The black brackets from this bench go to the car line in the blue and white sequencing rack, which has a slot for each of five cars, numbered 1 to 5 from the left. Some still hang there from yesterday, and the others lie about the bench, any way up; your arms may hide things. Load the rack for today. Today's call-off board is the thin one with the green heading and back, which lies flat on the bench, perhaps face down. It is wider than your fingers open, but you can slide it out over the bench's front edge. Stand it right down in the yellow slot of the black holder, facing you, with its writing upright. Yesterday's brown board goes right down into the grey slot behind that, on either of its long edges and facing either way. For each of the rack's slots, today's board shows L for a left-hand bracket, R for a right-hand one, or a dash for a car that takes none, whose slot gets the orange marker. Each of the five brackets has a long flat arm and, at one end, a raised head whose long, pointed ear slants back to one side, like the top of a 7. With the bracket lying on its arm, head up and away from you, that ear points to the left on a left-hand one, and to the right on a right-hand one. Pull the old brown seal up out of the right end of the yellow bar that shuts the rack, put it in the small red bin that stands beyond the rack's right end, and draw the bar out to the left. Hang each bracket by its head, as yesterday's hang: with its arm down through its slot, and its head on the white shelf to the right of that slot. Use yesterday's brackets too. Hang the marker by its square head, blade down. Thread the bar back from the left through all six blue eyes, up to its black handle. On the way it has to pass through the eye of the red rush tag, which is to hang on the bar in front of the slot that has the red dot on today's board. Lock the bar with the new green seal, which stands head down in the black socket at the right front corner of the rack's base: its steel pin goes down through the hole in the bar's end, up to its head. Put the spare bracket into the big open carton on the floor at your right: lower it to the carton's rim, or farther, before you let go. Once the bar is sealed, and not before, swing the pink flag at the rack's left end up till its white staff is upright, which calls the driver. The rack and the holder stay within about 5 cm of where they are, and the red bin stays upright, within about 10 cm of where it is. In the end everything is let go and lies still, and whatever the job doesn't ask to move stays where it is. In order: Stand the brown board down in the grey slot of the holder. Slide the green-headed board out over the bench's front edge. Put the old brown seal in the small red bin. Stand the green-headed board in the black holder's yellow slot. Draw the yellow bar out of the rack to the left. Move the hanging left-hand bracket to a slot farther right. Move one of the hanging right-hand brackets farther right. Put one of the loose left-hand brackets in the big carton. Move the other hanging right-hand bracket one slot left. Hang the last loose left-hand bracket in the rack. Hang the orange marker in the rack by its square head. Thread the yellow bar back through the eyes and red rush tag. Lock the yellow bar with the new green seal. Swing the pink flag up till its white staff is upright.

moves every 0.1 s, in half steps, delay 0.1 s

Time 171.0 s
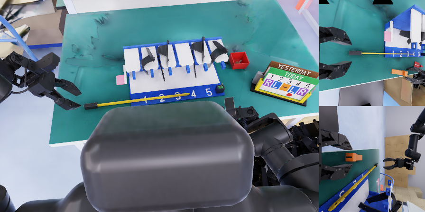C560 R517689340405531505505500600047e602647255 L425680358549587507515500401052e377606274

R486506501
R488504501
R488504503
R488504501
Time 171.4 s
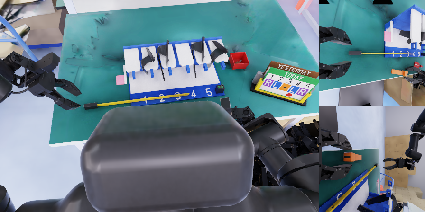C560 R514690340405531505505500600047e600648255 L425680358549587507515500401052e377606274

R488504501
R492504501500498500500
R496502500
hold
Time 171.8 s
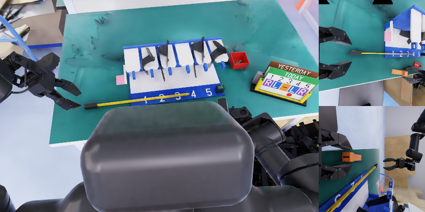C560 R512691340405531504504500600047e599649256 L425680358549587507515500401052e377606274

hold
hold
R500500500500500500460
R498500500500500500460
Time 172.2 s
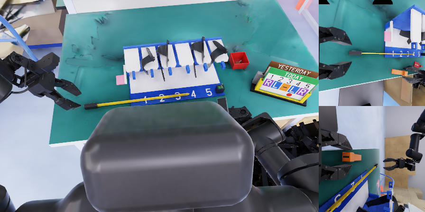C560 R512691340405531504504500600043e599649256 L425680358549587507515500401052e377606274

R498500500500500500462
R500500500500500500471
R500500502500500500470
R500500502500500500470
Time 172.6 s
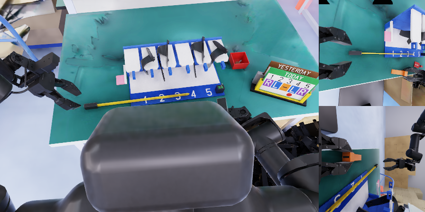C560 R512691340405531504504500600030e599649256 L425680358549587507515500401052e377606274

hold
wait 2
R500474498
R500448500
R508434505503500490490
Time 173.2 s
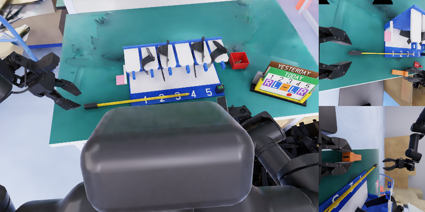C560 R511688340405531503504500600030e601648256 L425680358549587507515500401052e377606274

R513434507503498482490
R515452513506494472490
R517474519507494463490
R520482521507492461490
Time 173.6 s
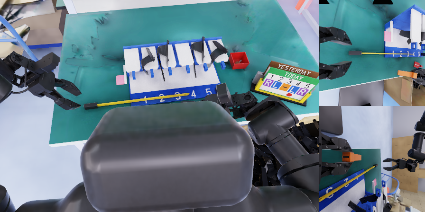C560 R514678342411546502502498600030e608642260 L425680358549587507515500401052e377606274

R517482519507492461490
R518480521507492461490
R515478519507492461490e517458573
R514478525507494461490e508456580
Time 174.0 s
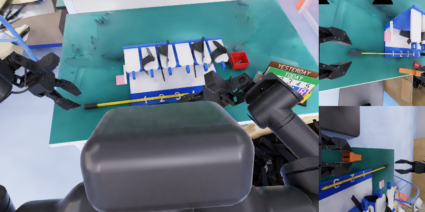C560 R518676345428569500496496600030e612635272 L425680358549587507515500401052e377606274

R514476527507492461490
R510470531507492461490
R507468536505494462490
R501464540505496462490
